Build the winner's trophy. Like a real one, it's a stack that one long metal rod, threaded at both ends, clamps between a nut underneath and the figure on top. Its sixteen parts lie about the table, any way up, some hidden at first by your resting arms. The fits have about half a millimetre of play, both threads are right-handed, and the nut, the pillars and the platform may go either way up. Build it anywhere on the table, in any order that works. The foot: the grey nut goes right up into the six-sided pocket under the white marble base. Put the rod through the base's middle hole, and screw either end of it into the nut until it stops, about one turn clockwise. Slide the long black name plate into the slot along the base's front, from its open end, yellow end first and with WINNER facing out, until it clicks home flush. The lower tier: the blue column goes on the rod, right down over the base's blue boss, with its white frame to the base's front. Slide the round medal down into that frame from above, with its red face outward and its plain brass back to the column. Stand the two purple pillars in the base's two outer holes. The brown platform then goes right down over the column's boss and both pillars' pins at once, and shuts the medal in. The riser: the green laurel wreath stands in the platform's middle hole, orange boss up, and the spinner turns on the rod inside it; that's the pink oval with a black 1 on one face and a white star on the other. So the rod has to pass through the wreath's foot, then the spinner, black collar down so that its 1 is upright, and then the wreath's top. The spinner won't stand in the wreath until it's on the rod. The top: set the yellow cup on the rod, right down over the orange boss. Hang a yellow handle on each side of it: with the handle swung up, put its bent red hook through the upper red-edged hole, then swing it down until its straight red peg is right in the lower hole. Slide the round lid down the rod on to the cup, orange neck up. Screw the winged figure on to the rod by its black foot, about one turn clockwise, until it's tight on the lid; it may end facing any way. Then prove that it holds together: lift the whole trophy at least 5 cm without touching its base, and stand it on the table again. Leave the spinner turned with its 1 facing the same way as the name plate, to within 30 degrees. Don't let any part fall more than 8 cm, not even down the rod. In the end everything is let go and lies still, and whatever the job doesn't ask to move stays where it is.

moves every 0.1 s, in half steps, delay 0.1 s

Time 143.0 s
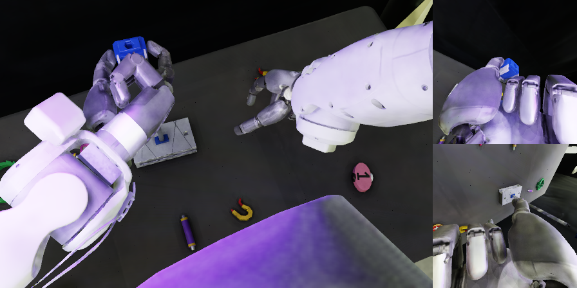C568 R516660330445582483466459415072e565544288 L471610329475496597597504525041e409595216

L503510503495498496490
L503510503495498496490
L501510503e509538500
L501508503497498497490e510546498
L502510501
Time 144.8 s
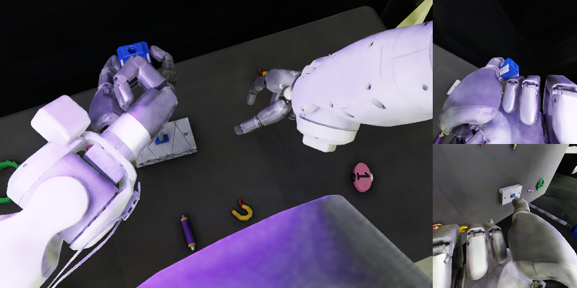C568 R516660330445582483466460415072e565544288 L472613330474499597597501526040e412608215

L503502497
L503504499e507522494
L501508498e510528493
L501512498
L502508501
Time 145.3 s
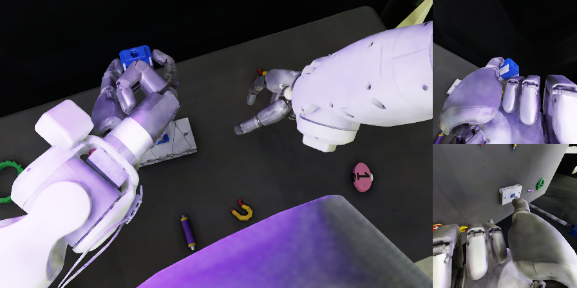C568 R516660330445582483466460415072e565544288 L473615329474499597597501526040e413611214

L502504501
L500506500
L500508500e507522494
L501508498e510524493
L503510499
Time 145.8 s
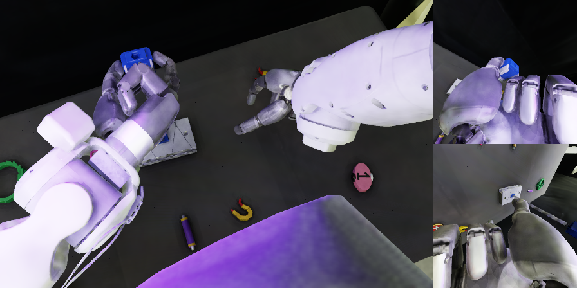C568 R516660330445582483466460415072e565544288 L473616329474499597597501526040e414613214

L500506500
L500504500
L500506500
L501508498e507516494
L503508499e507518494
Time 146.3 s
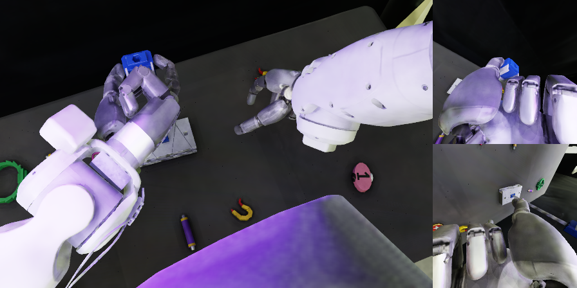C568 R516660330445582483466460415072e565544288 L472618329474499597597501526040e415615213

L502508501
L500508500
L500500500
hold
hold
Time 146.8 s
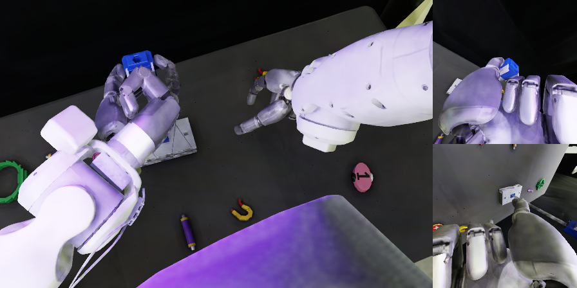C568 R516660330445582483466460415072e565544288 L473618329474499597597501526040e416617213

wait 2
L500500500
L500496500
L500496500
L502496501
L503498499502500501490
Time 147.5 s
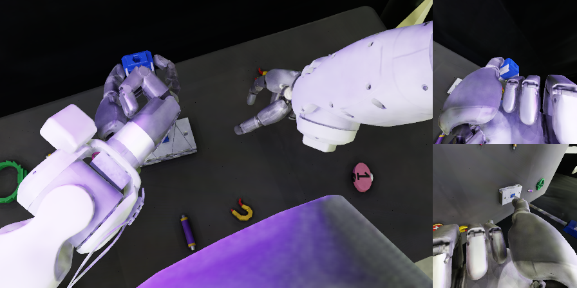C568 R516660330445582483466460415072e565544288 L473617329474499597597501526040e416617213

hold
L500500500e506512496
L500502500e506514496
L502506501
L500506500
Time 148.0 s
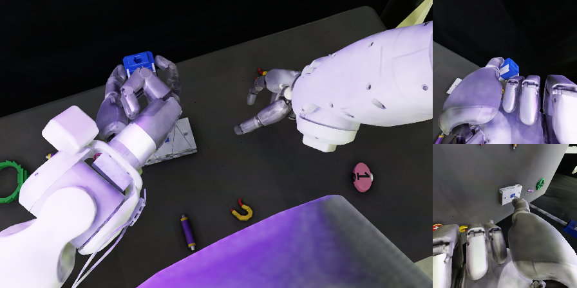C568 R516660330445582483466460415072e565544288 L473618329474499597597501526040e416618213

L500506500
L500506500
L500506500
L500506500
L500506500
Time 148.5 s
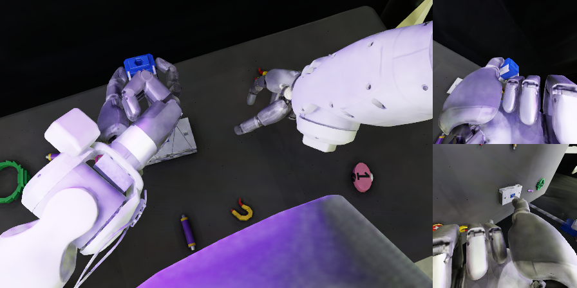C568 R516660330445582483466460415072e565544288 L473620329474499597597501526040e417619212

L500506500
L500506500
L499506502e506512496
L497506501e506512496
L500504500
